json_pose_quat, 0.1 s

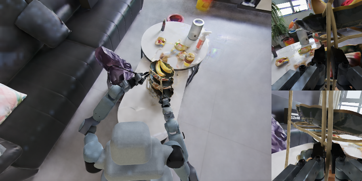R 494 -235 172, 98 13 12, 11 -97 20, 7. L 569 -148 298, 51 -86 0, -83 -49 -24, 8. Camera -83 -26 1213, 48 -1 -87, -5 -100 -2
{"right": {"position": [0.494, -0.235, 0.172], "rotation": [0.026, 0.655, 0.114, 0.746], "gripper": 0.007}, "left": {"position": [0.569, -0.148, 0.298], "rotation": [0.271, 0.568, -0.423, 0.651], "gripper": 0.008}}

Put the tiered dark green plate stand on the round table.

{"right": {"position": [0.513, -0.250, 0.179], "rotation": [0.042, 0.647, 0.110, 0.753], "gripper": 0.000}, "left": {"position": [0.570, -0.144, 0.303], "rotation": [0.248, 0.580, -0.398, 0.666], "gripper": 0.000}}
